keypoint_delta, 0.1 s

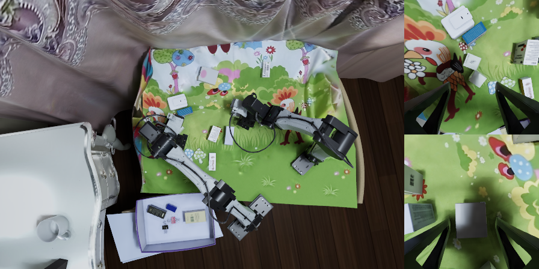R 169 1269 197, -45 88 16, 35 1 94, 81. L -120 1170 91, 9 96 28, 95 0 -31, 80. Camera 1288, 0 100 8, 100 0 0

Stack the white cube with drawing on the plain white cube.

R500500500498500495501500504 L504507522511496504504499510
